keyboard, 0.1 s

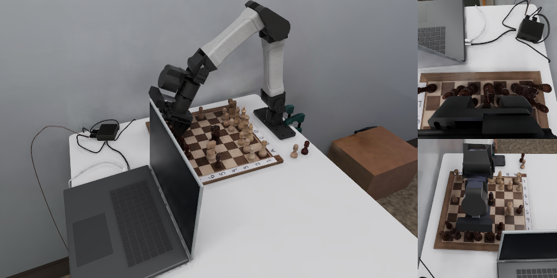R -103 592 775, -45 88 -17, -35 0 94, 14. Camera 644, 0 62 78, 100 0 0

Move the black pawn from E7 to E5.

> r2 x10
